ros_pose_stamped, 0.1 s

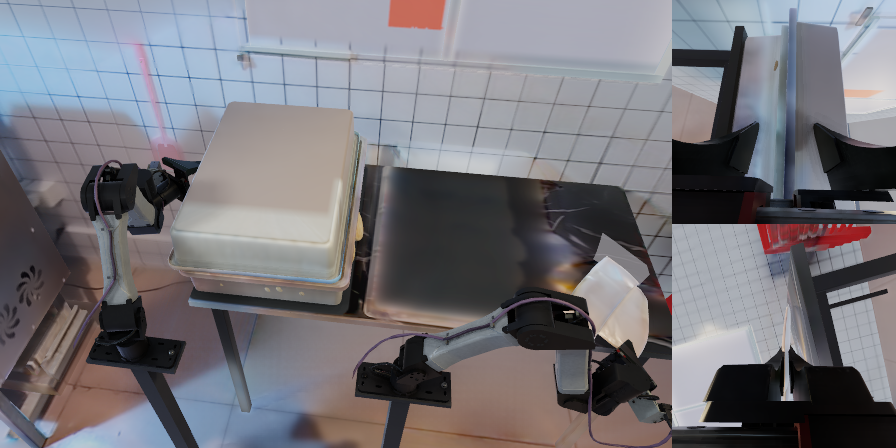R 126 -805 50, 69 -70 -19, 0 26 -97, 5. L 504 279 108, 87 -48 -1, 2 1 100, 86. Camera -557 -222 1081, 69 8 -72, 13 -99 1
right_pose: {position: {x: 0.1262, y: -0.8054, z: 0.0499}, orientation: {x: -0.225, y: 0.737, z: -0.565, w: 0.295}}
right_gripper: {position: 0.0049}
left_pose: {position: {x: 0.5039, y: 0.2792, z: 0.1076}, orientation: {x: 0.608, y: 0.368, z: 0.350, w: 0.610}}
left_gripper: {position: 0.0862}

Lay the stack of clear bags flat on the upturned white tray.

right_pose: {position: {x: 0.1338, y: -0.8053, z: 0.0943}, orientation: {x: -0.252, y: 0.698, z: -0.606, w: 0.288}}
right_gripper: {position: 0.0000}
left_pose: {position: {x: 0.5029, y: 0.2767, z: 0.1075}, orientation: {x: 0.608, y: 0.368, z: 0.350, w: 0.611}}
left_gripper: {position: 0.0867}
